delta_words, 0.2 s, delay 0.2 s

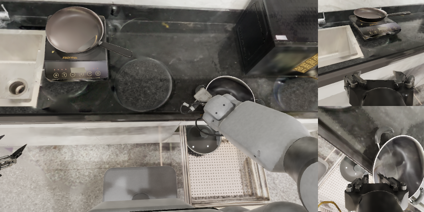R 297 779 241, 28 93 25, 68 -37 63, 23. L -445 753 121, 29 61 74, 94 -3 -34, 88. Camera 846, 8 94 33, 100 -9 0

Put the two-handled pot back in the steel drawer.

R right 2 down 8 away 4 tipaway 0 close 1
